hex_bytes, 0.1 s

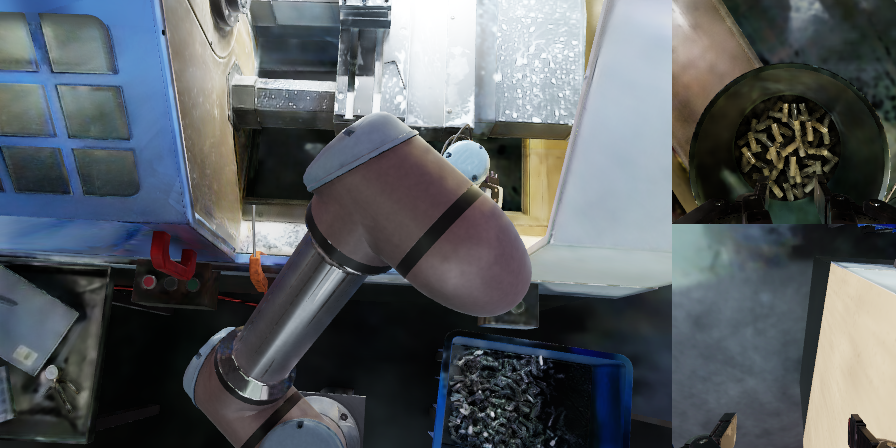R 760 616 178, 3 88 48, -100 1 5, 87. L 167 1213 309, 0 100 0, 61 0 79, 40. Camera 1351, -5 97 22, 100 5 0

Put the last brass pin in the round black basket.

8008008008008008000118037EF7758008008008B4
